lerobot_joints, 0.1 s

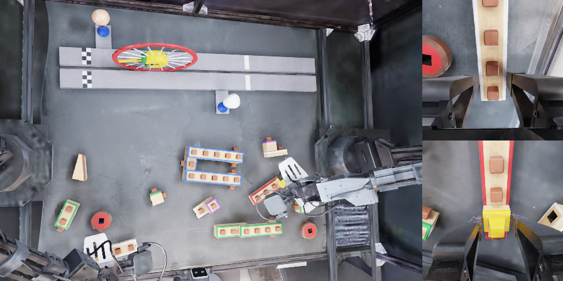R joints 17 -7 51 -2 49 -12, -65 -260 35, 3 -7 -100, 86 51 -1, 31. L joints -47 7 34 -1 49 -56, -234 259 38, 0 1 -100, -99 -16 -1, 31. Camera -4 197 870, 7 -27 -96, -2 -96 27
{"right_j1.pos": 17.2, "right_j2.pos": -7.3, "right_j3.pos": 50.8, "right_j4.pos": -1.8, "right_j5.pos": 49.3, "right_j6.pos": -11.8, "right_grip.pos": 49, "left_j1.pos": -46.8, "left_j2.pos": 6.9, "left_j3.pos": 34.0, "left_j4.pos": -0.8, "left_j5.pos": 49.0, "left_j6.pos": -55.8, "left_grip.pos": 48}

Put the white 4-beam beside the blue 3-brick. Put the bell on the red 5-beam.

{"right_j1.pos": 17.0, "right_j2.pos": -6.7, "right_j3.pos": 51.0, "right_j4.pos": -1.6, "right_j5.pos": 49.0, "right_j6.pos": -12.1, "right_grip.pos": 66, "left_j1.pos": -41.3, "left_j2.pos": -4.0, "left_j3.pos": 33.6, "left_j4.pos": -0.6, "left_j5.pos": 53.4, "left_j6.pos": -45.9, "left_grip.pos": 0}
